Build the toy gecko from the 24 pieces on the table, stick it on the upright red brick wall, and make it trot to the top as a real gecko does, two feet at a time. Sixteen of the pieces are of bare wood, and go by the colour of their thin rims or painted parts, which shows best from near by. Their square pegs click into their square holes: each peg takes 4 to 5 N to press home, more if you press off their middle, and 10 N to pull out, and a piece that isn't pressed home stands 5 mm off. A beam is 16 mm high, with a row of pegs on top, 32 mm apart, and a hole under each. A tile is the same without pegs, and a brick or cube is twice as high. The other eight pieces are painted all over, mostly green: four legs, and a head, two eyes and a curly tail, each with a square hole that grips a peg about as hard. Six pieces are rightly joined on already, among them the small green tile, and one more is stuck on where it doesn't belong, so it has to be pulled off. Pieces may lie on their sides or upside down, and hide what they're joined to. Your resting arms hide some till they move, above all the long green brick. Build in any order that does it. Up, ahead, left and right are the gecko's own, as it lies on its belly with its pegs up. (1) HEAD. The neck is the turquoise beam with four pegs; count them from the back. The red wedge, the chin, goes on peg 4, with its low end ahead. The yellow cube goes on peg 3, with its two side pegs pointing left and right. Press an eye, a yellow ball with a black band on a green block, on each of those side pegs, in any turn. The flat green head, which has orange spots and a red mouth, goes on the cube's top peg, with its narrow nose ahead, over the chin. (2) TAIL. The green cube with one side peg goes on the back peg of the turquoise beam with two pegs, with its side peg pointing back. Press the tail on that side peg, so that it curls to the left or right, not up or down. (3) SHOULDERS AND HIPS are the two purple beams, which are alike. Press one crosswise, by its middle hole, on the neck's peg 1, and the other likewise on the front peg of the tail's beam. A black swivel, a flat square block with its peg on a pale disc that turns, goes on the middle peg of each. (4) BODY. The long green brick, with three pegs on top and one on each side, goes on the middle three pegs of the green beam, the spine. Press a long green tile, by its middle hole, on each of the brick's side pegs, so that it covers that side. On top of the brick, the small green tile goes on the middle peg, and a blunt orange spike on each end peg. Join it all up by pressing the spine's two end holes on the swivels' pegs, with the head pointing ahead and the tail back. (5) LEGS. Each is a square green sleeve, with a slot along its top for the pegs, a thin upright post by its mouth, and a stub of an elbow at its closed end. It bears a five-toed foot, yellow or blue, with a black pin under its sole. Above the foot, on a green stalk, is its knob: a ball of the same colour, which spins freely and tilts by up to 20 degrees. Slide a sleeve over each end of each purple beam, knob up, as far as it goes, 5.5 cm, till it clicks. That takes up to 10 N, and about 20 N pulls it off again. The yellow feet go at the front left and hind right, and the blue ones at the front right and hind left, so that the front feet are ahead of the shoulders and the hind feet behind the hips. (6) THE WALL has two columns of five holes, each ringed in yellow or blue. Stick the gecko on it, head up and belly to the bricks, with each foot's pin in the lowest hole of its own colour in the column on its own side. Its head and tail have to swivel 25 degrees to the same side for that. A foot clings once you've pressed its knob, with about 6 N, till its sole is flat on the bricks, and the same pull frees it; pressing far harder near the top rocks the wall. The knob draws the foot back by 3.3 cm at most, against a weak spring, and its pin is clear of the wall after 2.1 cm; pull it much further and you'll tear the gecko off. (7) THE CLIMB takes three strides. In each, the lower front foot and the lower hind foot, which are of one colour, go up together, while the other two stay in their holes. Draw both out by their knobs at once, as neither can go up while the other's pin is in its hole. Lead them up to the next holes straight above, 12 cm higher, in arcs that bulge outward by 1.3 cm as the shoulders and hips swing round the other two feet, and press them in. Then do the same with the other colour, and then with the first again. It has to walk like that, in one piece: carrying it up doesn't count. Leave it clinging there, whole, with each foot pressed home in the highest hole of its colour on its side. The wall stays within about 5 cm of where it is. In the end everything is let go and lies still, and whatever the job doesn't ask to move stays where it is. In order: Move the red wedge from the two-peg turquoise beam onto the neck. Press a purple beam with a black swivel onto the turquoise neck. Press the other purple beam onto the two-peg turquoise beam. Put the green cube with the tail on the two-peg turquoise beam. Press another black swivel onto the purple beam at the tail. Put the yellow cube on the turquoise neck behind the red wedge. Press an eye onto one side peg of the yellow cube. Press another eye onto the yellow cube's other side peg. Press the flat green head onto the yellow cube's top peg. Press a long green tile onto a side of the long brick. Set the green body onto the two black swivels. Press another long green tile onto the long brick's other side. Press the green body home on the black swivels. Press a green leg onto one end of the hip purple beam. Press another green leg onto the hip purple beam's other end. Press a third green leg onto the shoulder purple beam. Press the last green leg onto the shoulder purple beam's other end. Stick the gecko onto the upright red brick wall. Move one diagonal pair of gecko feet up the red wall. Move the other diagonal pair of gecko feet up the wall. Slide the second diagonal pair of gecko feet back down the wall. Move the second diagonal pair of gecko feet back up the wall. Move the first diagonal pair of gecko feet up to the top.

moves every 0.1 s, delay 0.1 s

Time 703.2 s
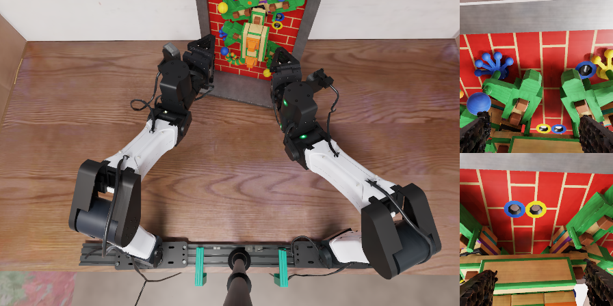C570 R530648369491509599510599492062 L488652381538509592509401506061

R500452495504500501500 L511544498493500506500
R501451496504500501500 L511541499492500505500
R501455496503500501500 L511537499493500505500
R500454496503500501500 L509529498495501504500
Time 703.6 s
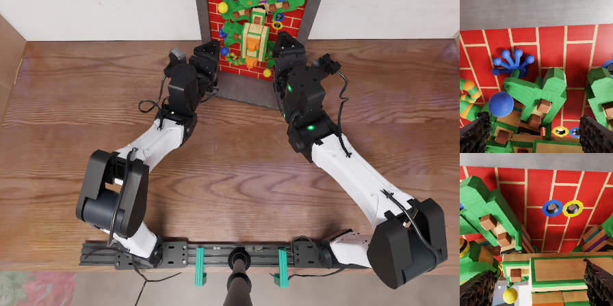C570 R530635370491508599510599493062 L490659382537512592511401509061

R500456497503500501500 L507521497496501503500
R500460498503500502500 L505516496497501503500
R500473497503500501500 L505515496497501503500
R499481498 L505516496497501503500
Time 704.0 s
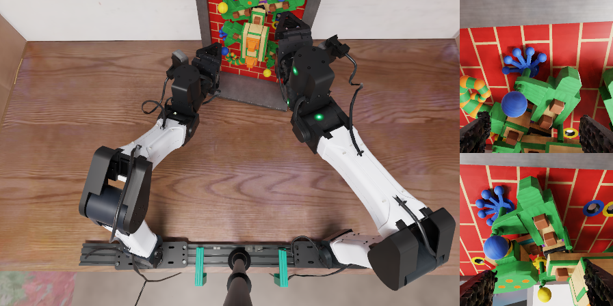C570 R529622370490506599509599495062 L491661383536514592511401510061

R499486500 L505516496497501503500
R498484501 L506515496497501503500
R497487502 L506515495497501503500
R497497503 L506516495497502503500
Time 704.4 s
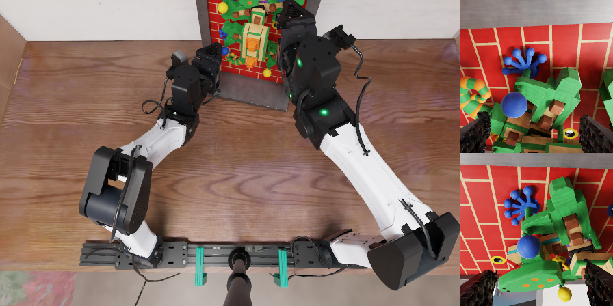C570 R529615370490504599508600497062 L491661383536514592511401510061

R497501505 L506516495497502503500
R496502506499499499500 L506516495497502503500
R496500507 L506516495497502503500
R495500507 L506515495497502503500
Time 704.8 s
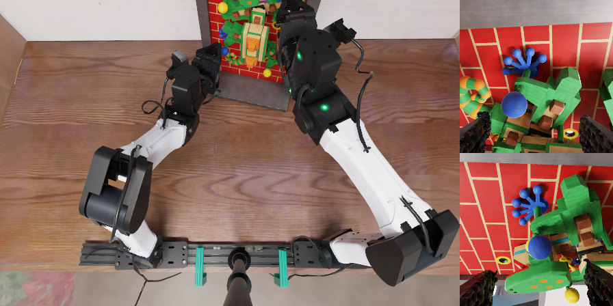C570 R529613371490503599508600497062 L491661383536514592511401510061

R496500506 L506516495497502503500
R498503504 L505515496497501503500
R499505502 L504515496497501502500
R499506501 L504515496497501502500
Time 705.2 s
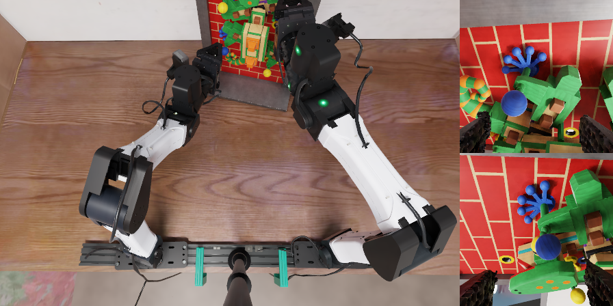C570 R527611373489503599508600498062 L491661383536514592512401510061

R499506501 L504516496496501502500
R499506501 L503515496496501502500
R499506501 L503515496497501502500
R499506502 L504515496497501502500
R499505501 L504516496496501502500
R499504501 L503515496496501502500
R500503501 L503515496497501502500
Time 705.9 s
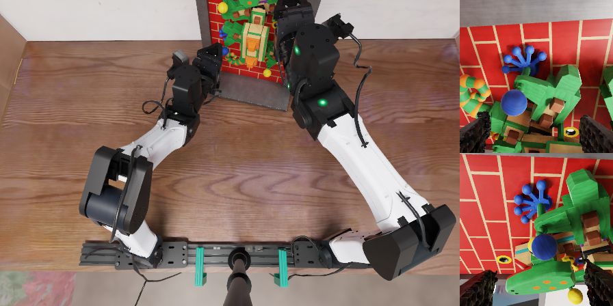C570 R527612373489504599508600497062 L491661383536514592512401510061

R500502500 L504515496497501502500
R500502500 L503515496496501502500
R500502500 L503515496496501502500
R500502500 L504515496497501502500
R500502500 L503515496497501502500
R500502500 L503515496496501502500
R500502500 L504515496496501502500
R500502500 L504515496497501502500
L504515496497501502500
R499503509500500500488 L505518499497501502500
R498504516500500500488 L506520501497501502500
R498504516500500500494 L506520501496501502500
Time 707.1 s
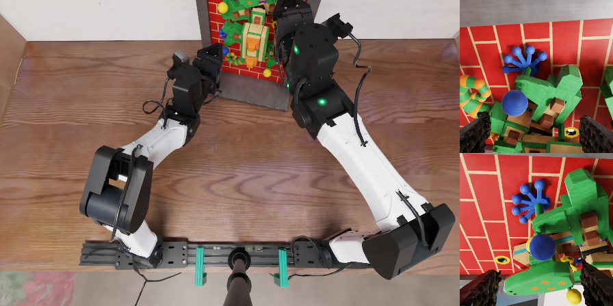C570 R527614375489505599509600496051 L492663383536514592512401510061

R500500514 L507515501497501502500
R501494512 L507510501
R501492512 L507509502
R501495511 L506510501
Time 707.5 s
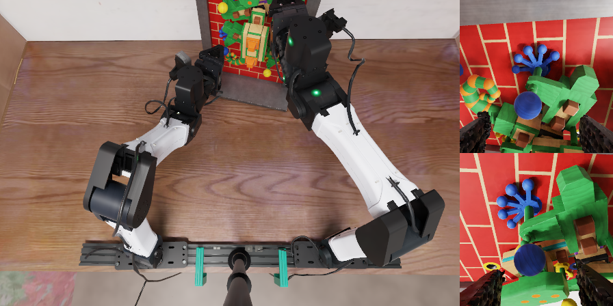C570 R526615379489506599509599495051 L492665384537515592513401511061

R501497509 L505509501
R501497509 L505508501
R501495510 L505507502
R501495510 L506507501
